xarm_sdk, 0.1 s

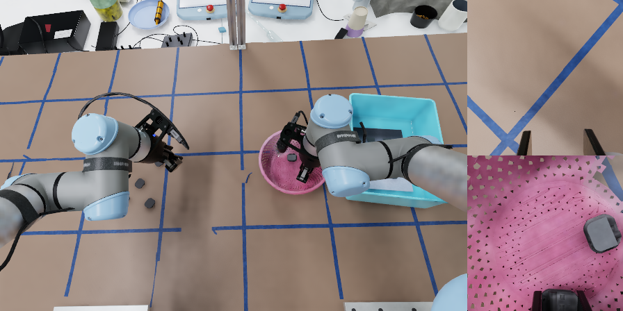R 467 -190 31, -1 0 -100, 87 -49 0, 29. L 507 190 97, 30 -25 -92, -74 -67 -6, 42. Camera 167 -10 806, 42 4 -91, -2 -100 -5
right.set_servo_cartesian([466.8, -189.7, 31.0, -179.8, 0.2, 60.4])
right.set_gripper_position(285)
left.set_servo_cartesian([507.0, 189.6, 96.6, -176.3, -22.4, -49.6])
left.set_gripper_position(411)

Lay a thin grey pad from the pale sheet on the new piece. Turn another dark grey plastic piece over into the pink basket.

right.set_servo_cartesian([465.6, -189.4, 29.3, -179.8, 0.2, 60.4])
right.set_gripper_position(0)
left.set_servo_cartesian([511.3, 198.7, 92.4, -176.4, -18.9, -50.0])
